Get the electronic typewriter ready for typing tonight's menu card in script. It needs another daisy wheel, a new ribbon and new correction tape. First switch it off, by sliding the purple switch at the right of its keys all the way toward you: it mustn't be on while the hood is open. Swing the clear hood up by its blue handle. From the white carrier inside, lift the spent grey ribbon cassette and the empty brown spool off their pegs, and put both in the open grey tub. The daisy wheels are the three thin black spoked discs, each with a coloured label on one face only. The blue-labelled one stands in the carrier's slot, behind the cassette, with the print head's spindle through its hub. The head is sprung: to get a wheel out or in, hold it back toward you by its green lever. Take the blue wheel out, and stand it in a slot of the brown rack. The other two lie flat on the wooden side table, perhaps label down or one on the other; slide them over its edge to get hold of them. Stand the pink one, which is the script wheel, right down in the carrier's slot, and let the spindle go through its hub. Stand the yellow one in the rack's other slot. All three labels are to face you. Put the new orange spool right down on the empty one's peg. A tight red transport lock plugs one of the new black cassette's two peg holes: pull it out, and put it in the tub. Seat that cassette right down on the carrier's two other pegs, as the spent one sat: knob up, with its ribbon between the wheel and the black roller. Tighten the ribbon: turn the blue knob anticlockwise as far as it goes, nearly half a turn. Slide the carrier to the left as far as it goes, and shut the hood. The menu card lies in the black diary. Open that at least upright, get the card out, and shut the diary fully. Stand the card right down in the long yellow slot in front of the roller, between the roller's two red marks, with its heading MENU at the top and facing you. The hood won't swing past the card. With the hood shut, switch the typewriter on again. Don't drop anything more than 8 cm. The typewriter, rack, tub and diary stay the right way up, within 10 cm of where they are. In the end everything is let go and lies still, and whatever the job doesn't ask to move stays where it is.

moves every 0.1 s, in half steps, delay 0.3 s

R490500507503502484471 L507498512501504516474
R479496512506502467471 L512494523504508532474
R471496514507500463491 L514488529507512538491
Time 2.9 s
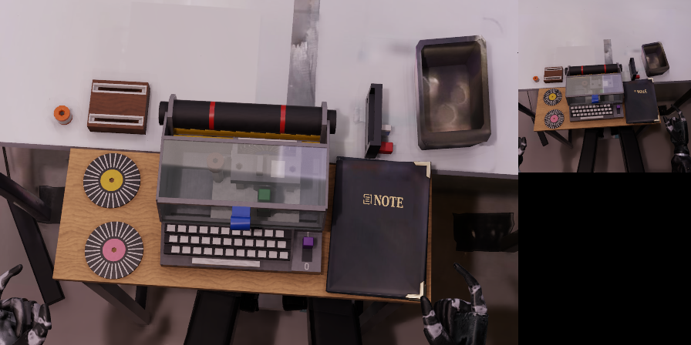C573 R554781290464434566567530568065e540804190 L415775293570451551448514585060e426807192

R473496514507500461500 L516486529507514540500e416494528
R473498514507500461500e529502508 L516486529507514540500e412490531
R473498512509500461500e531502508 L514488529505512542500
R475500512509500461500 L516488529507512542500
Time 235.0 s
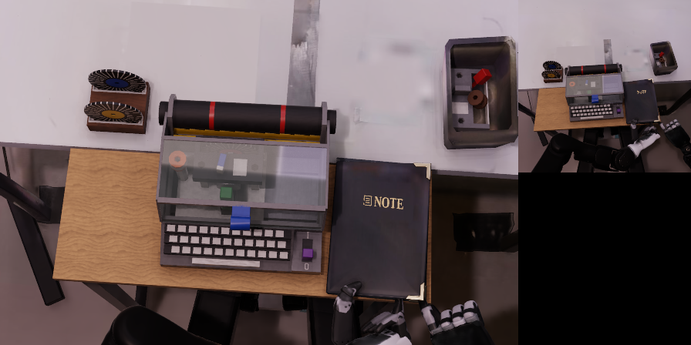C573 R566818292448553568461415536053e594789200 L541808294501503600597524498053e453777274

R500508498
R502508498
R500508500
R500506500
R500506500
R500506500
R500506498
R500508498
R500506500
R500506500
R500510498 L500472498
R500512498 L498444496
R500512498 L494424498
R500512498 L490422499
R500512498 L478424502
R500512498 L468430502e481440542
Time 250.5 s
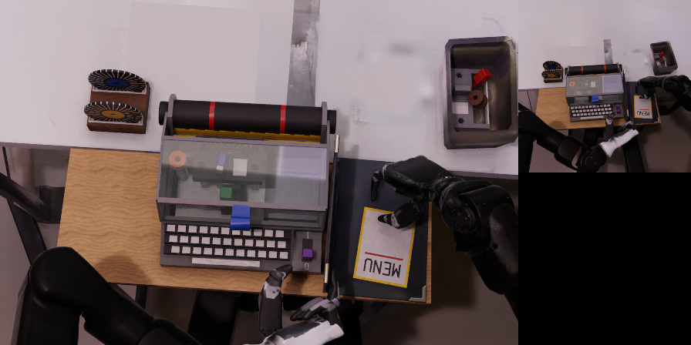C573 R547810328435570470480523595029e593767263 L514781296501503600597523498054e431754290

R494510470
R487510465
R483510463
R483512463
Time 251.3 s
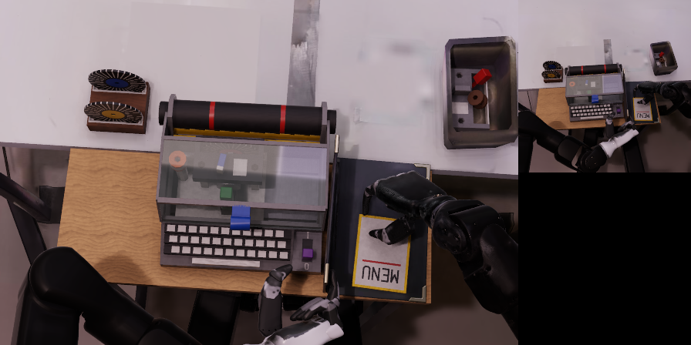C573 R543810321435570472481521596029e594770259 L514781296501503600597523498054e431754290

R492516475
R490516473
R490516469494496498500
R488516469494496498500
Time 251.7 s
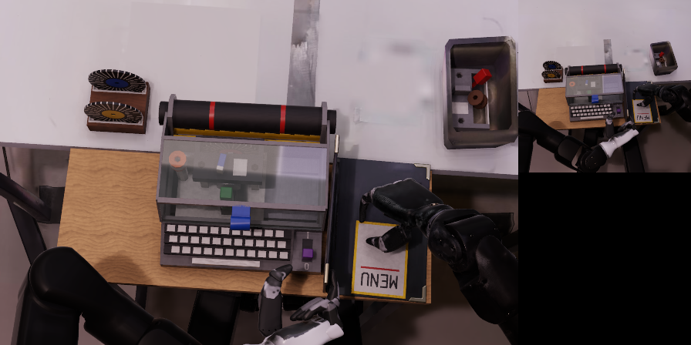C573 R542810319435571473481520596029e594772257 L514781296501503600597523498054e431754290

R490516473494498498500e489524485
R494516478494498498500e489522487
R493516481494498500500
R495514482494498498500
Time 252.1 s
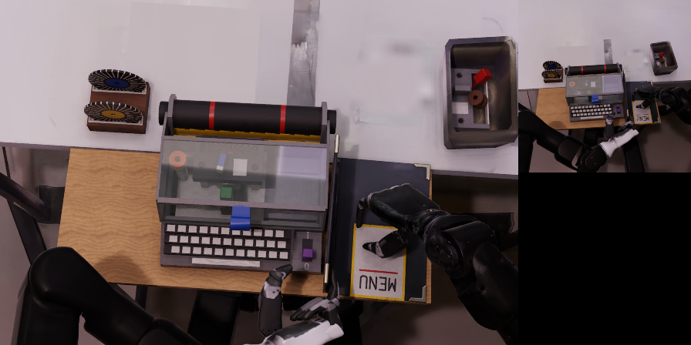C573 R541810316436571472480520596029e594774256 L514781296501503600597523498054e431754290

R495514484494498498500
R497516484494496498500
R497514484494496500500
R497512486
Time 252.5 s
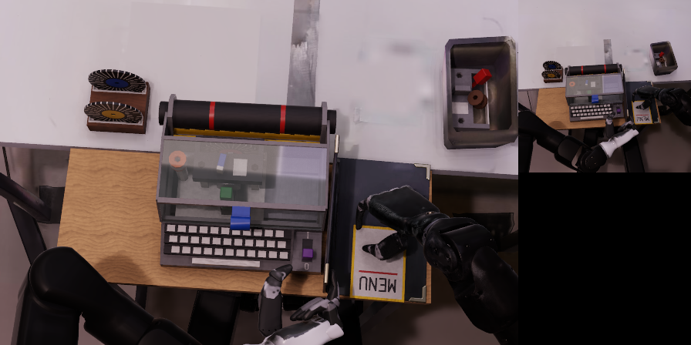C573 R541810316435571473481520596029e593775255 L514781296501503600597523498054e431754290

R497512486
R497512486
R497512486
R497512488
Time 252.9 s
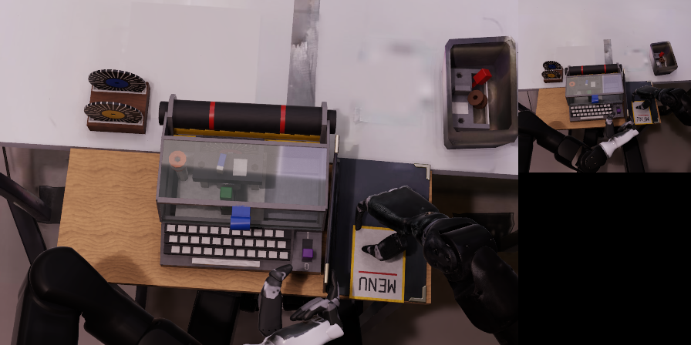C573 R541810316435571472480520596029e593775255 L514781296501503600597523498054e431754290

R497512488
R497510488
R497512488
R497512488
R497512488
R497512488
R496512474496494498500
R495512464496488498500
R497514466494490498500
R500514470494492498500
R502514470496490498500
R502514468496490498500
R502514476494494498500e499510488
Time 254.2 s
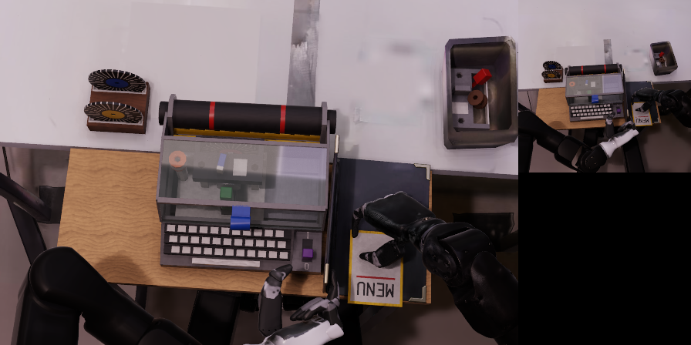C573 R539810313437571469475519595029e593776254 L514781296501503600597523498054e431754290

R502514478494494498500e497510490
R500514476494492498500
R502514472496492496500
R502514472494492496500
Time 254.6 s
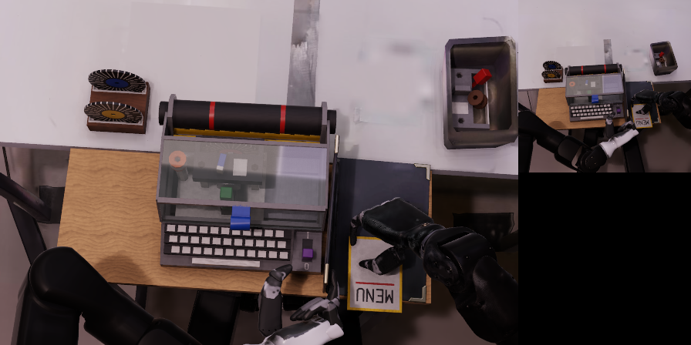C573 R539810310438571466471519594029e594776253 L514781296501503600597523498054e431754290

R502514478494494496500
R503514484494496498500
R505512486496498498500
R505512486494498496500
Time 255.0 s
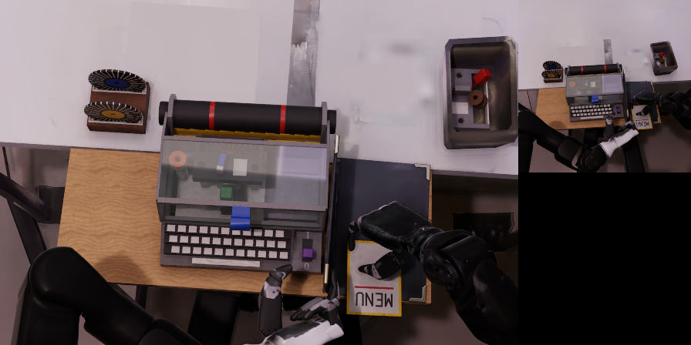C573 R538810309439571464468519593029e594777252 L514781296501503600597523498054e431754290

R505514486494498496500
R505512488
R505512488
R505514488
R505514488
R505512488
R505512488
R505514488
R505514488
R505506492 L500498478
R506498498 L499498456
R508486497 L483502455
R510474501 L466504468
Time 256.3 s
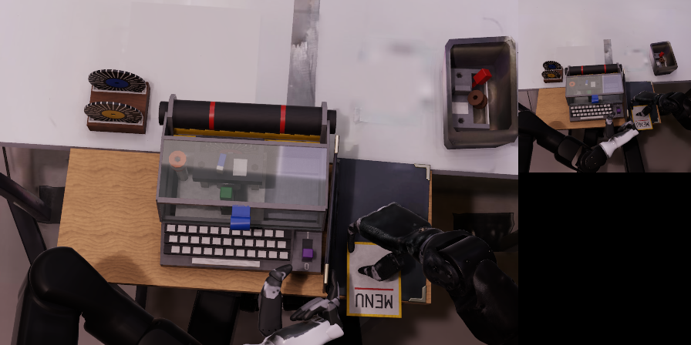C573 R538810308440571463467520592029e594776252 L513781296499503600597523500054e431755290

R514468501503504508500 L443504492
R518464505505506518500 L430504507
R530470502504512526500 L423504518
R536480495500514532500 L421504522
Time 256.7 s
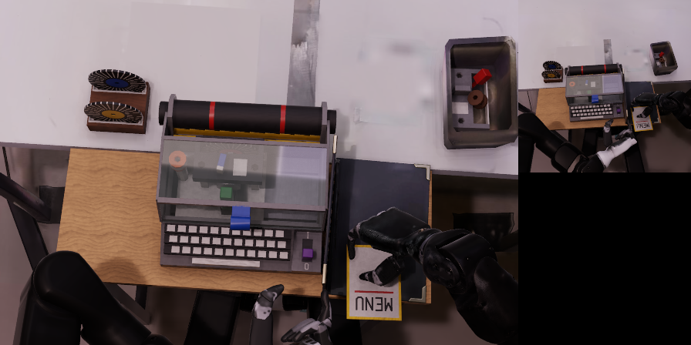C573 R538808305440568458465525590029e595776251 L508780289502503600598522498054e427756289

R532492498501512520500 L447502518e435498489
R532492494499514520500 L447502518e433498483
R529480488500514530500 L439502517
R530488496501512520500 L447502516
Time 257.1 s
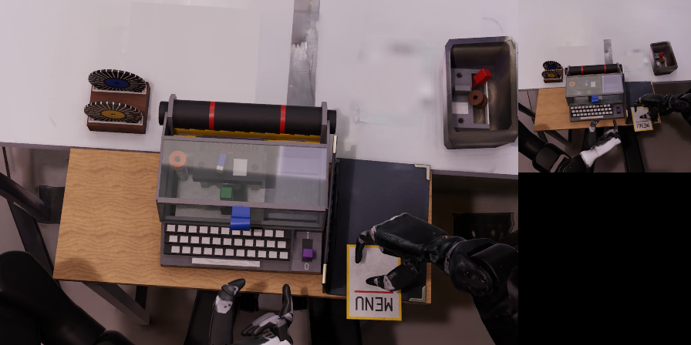C573 R542806302426555460466520592029e598777244 L494781292501503600597524498054e413754288

R533490489499514518500 L475502508
R531476484498516530500
R534476477494520533500
R532482474492522531500
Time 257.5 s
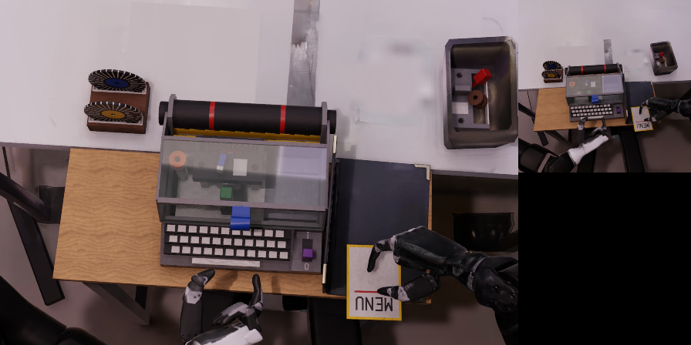C573 R544804298415539463467516593029e600780235 L486781295500503600597524499054e403752285

R530482474492524531500
R530484474490524531500
R528486472488524529500
R524488472488524527500e499504434
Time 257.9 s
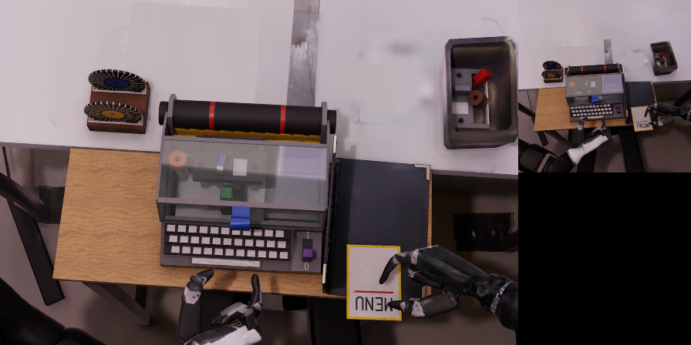C573 R548801291405514473475516596029e601782223 L486781294500503600597523499054e403752285

R520490474486526527500
R518494475484526525500
R514498477484526525500
R510500479484526525500
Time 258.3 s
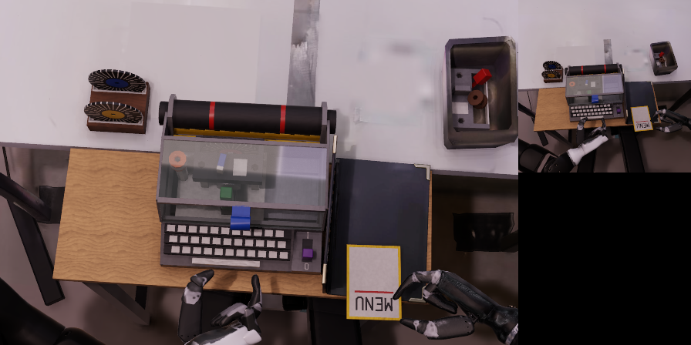C573 R550799283401491487485522596029e600785210 L486781294500503600597523499054e403752285

R509504481482526525500
R507504483482526523500
R505506486480526522500
R503506488480526522500
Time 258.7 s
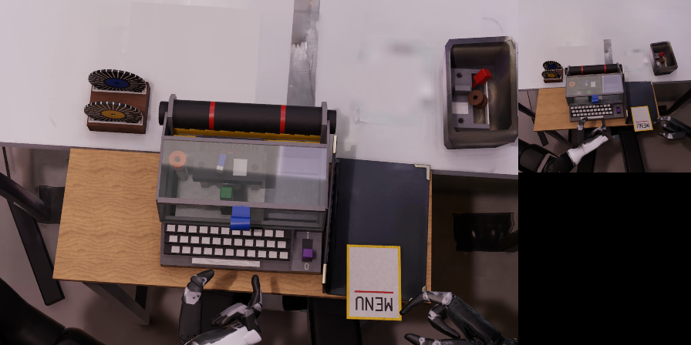C573 R550799277404471505495533594029e596787199 L486781294500503600597523499054e403752285

R501508490480526522500
R501510490480528522500
R499512492480528522500e481496457
R496514494477526520500e487492461
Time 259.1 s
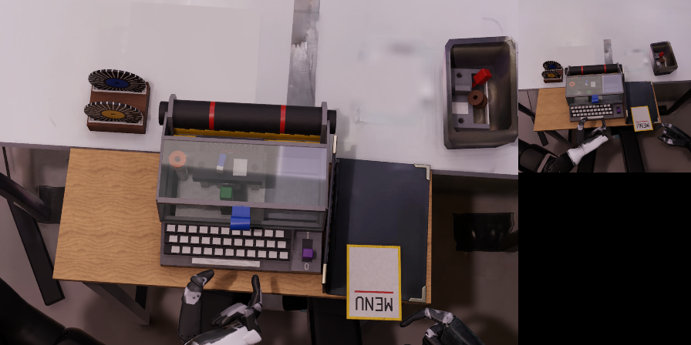C573 R548801273413458525502548588029e590789189 L486781294500503600597523499054e403752285

R493516492477524516500
R496514496477524518500
R492516499477526520500e480498473
R492516503477526518500e486496479
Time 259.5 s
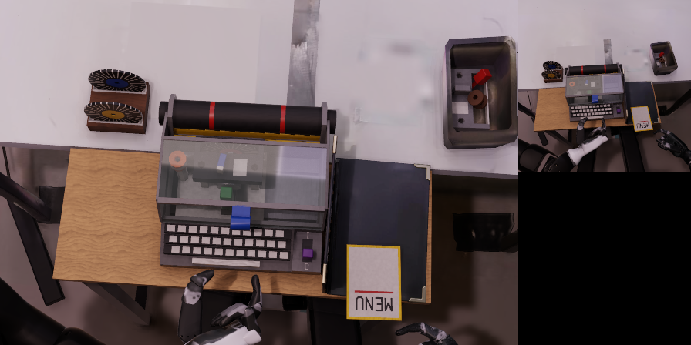C573 R545803270427451547508563578029e585789181 L486781294500503600597523499054e403752285

R488518503475524516500
R488518507477524516500
R485516511477524518500e473510494
R485516515475526518500e482508499
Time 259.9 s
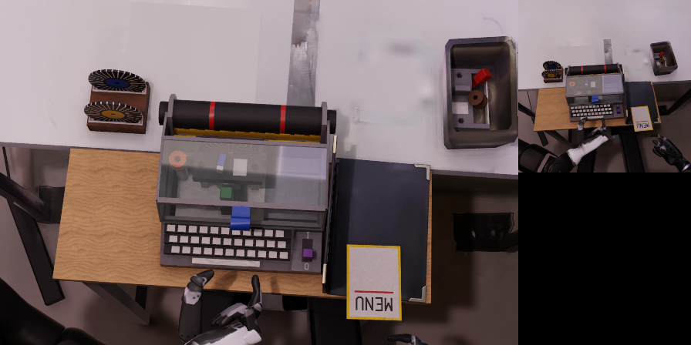C573 R542806269444452567509577563029e580789176 L486781294500503600597523499054e403752285

R485514517475522514500
R486510523477522514500
R486508527477524516500
R488506529477524516500e484520527
